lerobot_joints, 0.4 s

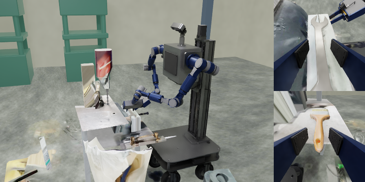R joints -101 44 16 -88 101 -59 -48, 288 -362 19, 87 5 -49, 6 -100 0, 47. L joints -115 -101 143 -69 -48 58 50, 403 -99 141, -5 -74 -67, -100 8 -1, 49. Camera 982 1680 993, -32 -88 -34, -94 34 0
{"right_j1.pos": -101.2, "right_j2.pos": 44.3, "right_j3.pos": 15.6, "right_j4.pos": -87.9, "right_j5.pos": 101.5, "right_j6.pos": -59.3, "right_j7.pos": -47.7, "right_grip.pos": 55, "left_j1.pos": -115.3, "left_j2.pos": -101.2, "left_j3.pos": 143.4, "left_j4.pos": -69.3, "left_j5.pos": -48.1, "left_j6.pos": 58.4, "left_j7.pos": 50.3, "left_grip.pos": 57}

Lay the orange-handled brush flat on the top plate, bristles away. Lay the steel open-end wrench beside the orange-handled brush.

{"right_j1.pos": -101.2, "right_j2.pos": 44.2, "right_j3.pos": 15.6, "right_j4.pos": -88.5, "right_j5.pos": 102.3, "right_j6.pos": -59.1, "right_j7.pos": -48.9, "right_grip.pos": 4, "left_j1.pos": -115.3, "left_j2.pos": -101.2, "left_j3.pos": 143.4, "left_j4.pos": -69.3, "left_j5.pos": -48.2, "left_j6.pos": 58.4, "left_j7.pos": 50.3, "left_grip.pos": 7}
